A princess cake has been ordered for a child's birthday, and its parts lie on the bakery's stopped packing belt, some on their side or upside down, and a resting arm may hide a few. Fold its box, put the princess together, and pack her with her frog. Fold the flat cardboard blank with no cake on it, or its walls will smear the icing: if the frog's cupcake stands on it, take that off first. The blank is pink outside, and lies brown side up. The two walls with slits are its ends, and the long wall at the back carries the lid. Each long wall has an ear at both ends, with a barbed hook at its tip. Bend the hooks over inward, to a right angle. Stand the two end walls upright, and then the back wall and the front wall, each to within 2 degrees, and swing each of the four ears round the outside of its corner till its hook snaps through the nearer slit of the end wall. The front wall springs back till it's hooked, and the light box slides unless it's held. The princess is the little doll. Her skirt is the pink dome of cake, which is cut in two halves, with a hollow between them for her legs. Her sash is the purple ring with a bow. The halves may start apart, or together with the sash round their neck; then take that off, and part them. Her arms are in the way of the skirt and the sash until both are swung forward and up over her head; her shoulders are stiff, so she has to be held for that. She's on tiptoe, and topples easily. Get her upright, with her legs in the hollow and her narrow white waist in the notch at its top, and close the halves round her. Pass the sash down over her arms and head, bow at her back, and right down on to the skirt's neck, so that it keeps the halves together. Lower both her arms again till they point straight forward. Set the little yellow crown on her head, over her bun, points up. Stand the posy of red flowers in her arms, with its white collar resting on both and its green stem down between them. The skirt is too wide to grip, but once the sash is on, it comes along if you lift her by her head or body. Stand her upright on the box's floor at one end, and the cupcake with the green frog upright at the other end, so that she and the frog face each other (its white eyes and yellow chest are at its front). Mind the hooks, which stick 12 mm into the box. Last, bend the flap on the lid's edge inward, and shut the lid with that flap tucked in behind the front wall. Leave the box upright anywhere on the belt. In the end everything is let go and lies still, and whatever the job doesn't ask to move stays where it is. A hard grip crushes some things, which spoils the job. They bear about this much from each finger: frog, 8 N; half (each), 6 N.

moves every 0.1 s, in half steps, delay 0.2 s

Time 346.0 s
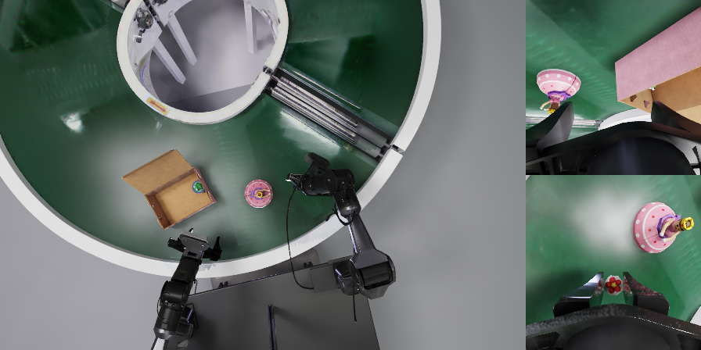C587 R531776255462592491412468536024 L456760217513576563403496526080

R452486494474546510500
R452484494474544510500
R452484494472544511500
R451486492471544509500
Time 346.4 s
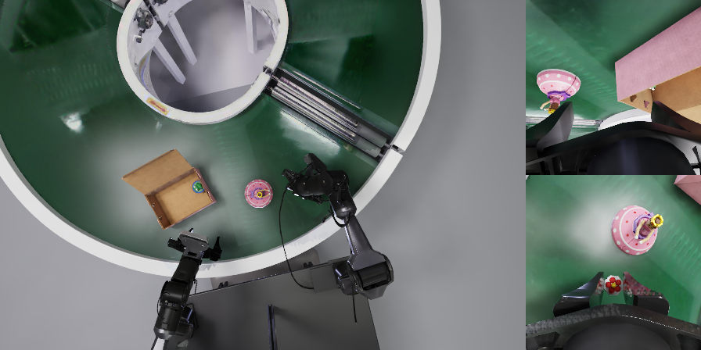C587 R524773254457590490426471560024 L456760217513576563403496526080

R450486491470544511500
R450486491470542511500
R451486492468542509500
R451488495470540508500
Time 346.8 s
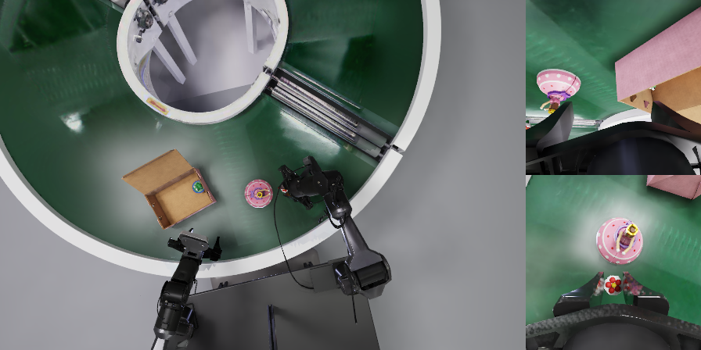C587 R517771252451587489443479580024 L456760217513576563403496526080

R452488494470538508500
R454490493473536508500
R458492494477532507500
R463494497481528506500
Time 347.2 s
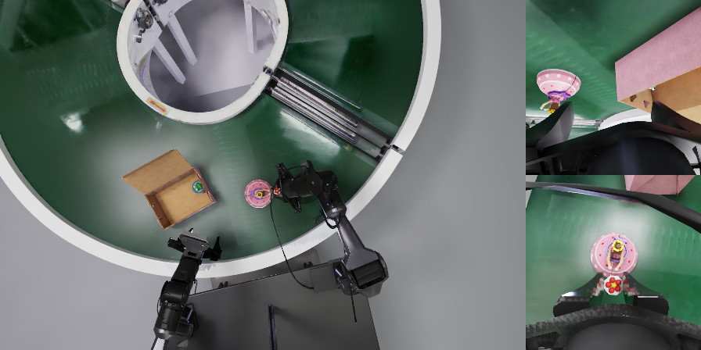C587 R511769251447584487462491592024 L456760217513576563403496526080

R471500504490520506500
R478506506494514505500
R482512507497508505500
R484518503497506505500
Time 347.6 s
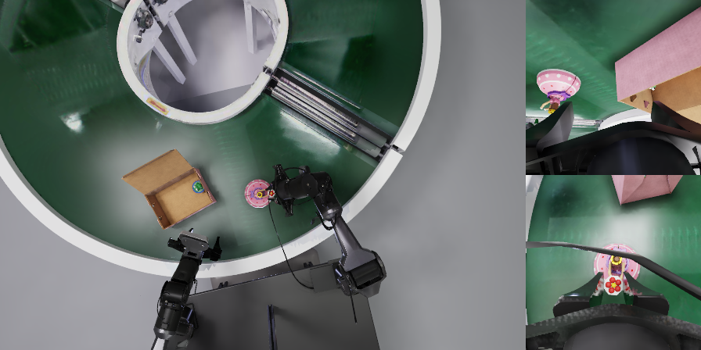C587 R506769249445582486474499597024 L456760217513576563403496526080

R486520502495506504500
R489514502498504504500
R490508504
R491504502
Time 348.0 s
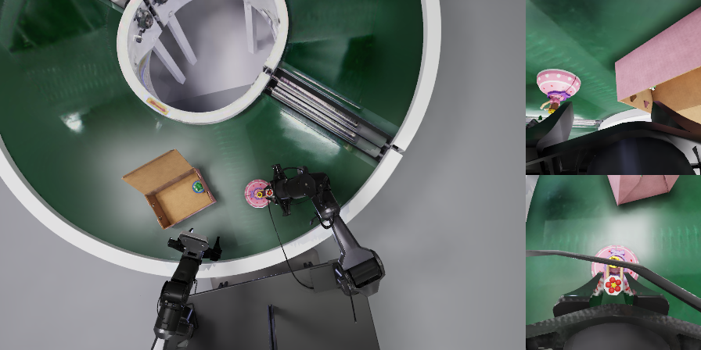C587 R505771250444582486477500597024 L456760217513576563403496526080

R491502502
R493502501
R494502502
R494502502
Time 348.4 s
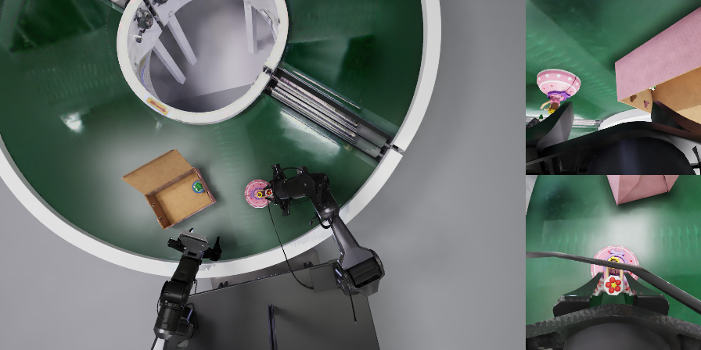C587 R504771250444582487477500597024 L456760217513576563403496526080

R497502503
hold
hold
hold
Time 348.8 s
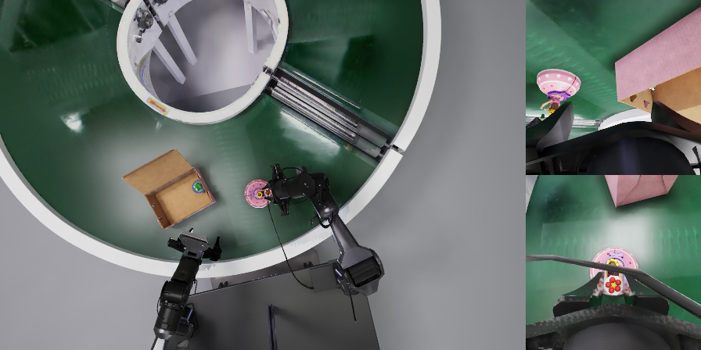C587 R504772250443581487478500597024 L456760217513576563403496526080

hold
R500506500
R500514500
R499520498
R499520498
R496518498
R493514498
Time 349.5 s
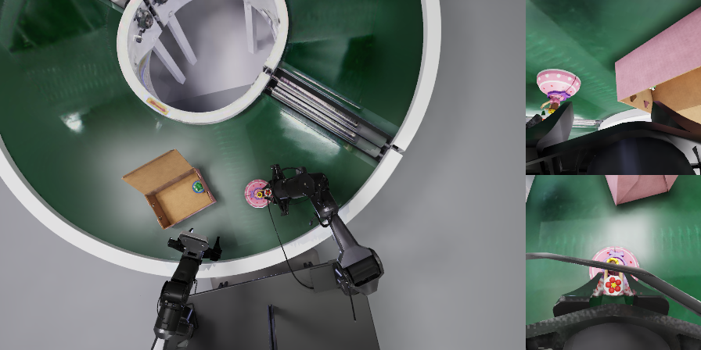C587 R504774250443581487478500598024 L456760217513576563403496526080

R493512498
R495510497
R497510497
R497508497
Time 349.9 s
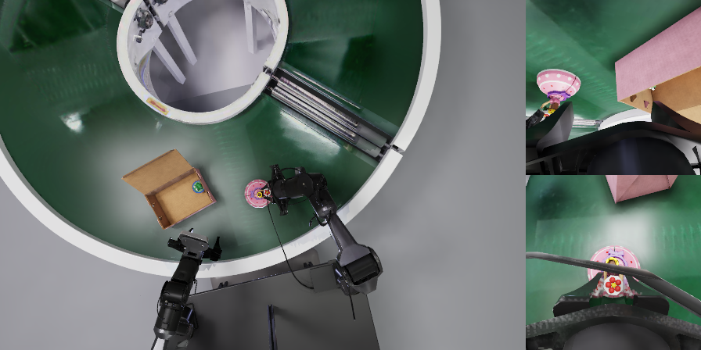C587 R503776250442581487478500598024 L456760217513576563403496526080

R497508497
R497508497
R497506497
R499504498
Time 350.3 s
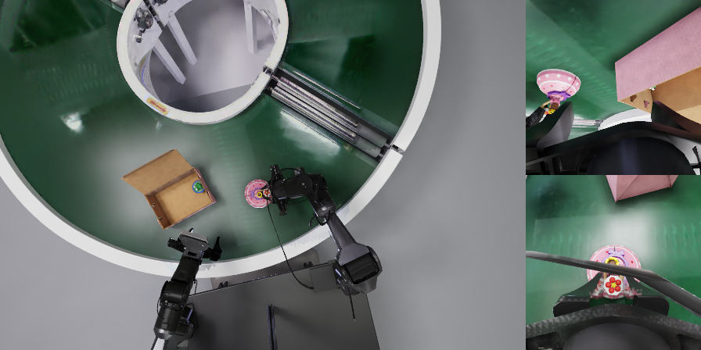C587 R503778250442581487478500598024 L456760217513576563403496526080

R500502497
hold
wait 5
R499502498499500498514 L521506518501516502500
R500502497497500500514 L541514538500530503500
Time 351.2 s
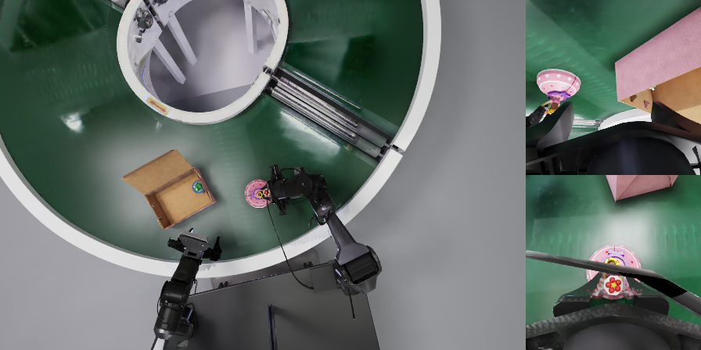C587 R503778250442581487478500598024 L456760217513576563403496526080

R507486499497500500508 L560512554500544506500
R515470502 L565504560500548503500
R532456506500508503500 L568498560500550503495
R546442513501516504500 L570496553498550501495
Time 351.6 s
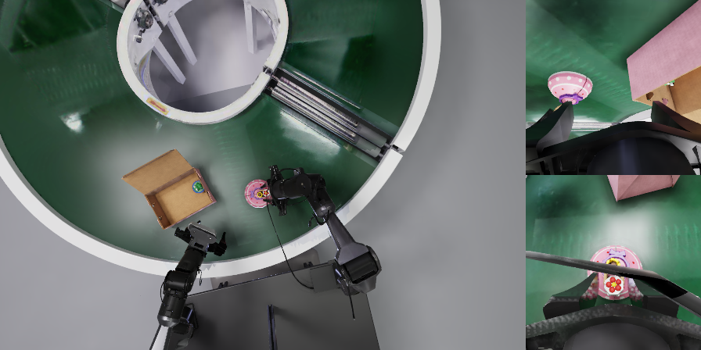C587 R503778249442581486478501597037 L462762223522577559409494541080

R562450513502520506500 L570494550497550503491
R572464509499522508500 L570492547496550501494
R575478507498522507500 L571494545497552500491
R573482508499520508500 L574496542497552500494
